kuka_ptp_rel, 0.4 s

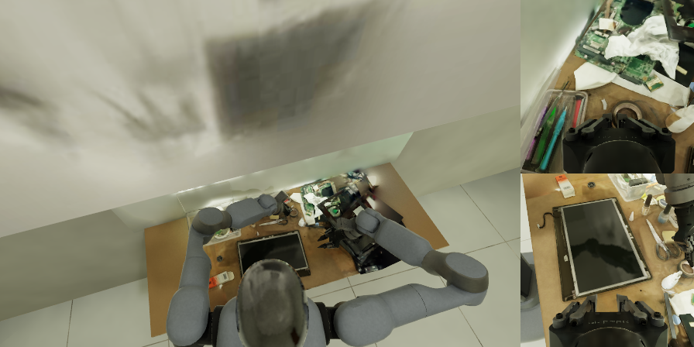R joints 36 16 -101 105 40 -10 -48, 370 -249 142, 4 53 -85, 100 -9 -1, 29. L joints -5 -85 86 -51 -91 23 3, 619 -151 14, 34 -48 -81, -82 -57 0, 9. Camera -92 13 1389, 57 0 -82, -3 -100 -2

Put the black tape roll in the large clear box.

R: GRIP(30.1)
L: PTP_REL {A1 -4.84, A2 3.26, A3 -1.85, A4 -7.53, A5 -2.29, A6 3.61, A7 -2.93}
L: GRIP(0.0)
